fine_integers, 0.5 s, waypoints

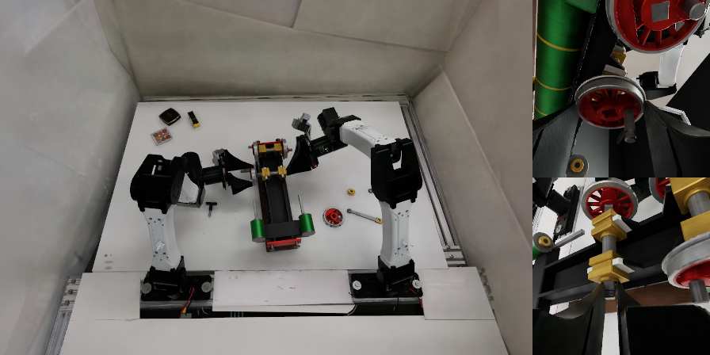R 338 -34 132, -27 94 -21, 81 10 -57, 11. L 324 95 123, 22 -97 -4, 38 5 92, 66. Camera -178 44 953, 51 0 -86, -1 -100 0
33759,-3439,13184,-14849,-10371,-4764,1098,32433,9480,12286,15316,4925,-1313,6573

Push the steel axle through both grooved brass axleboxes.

33749,-3432,13192,-14865,-10356,-4746,0,32446,8944,12272,15310,4880,-1316,5120
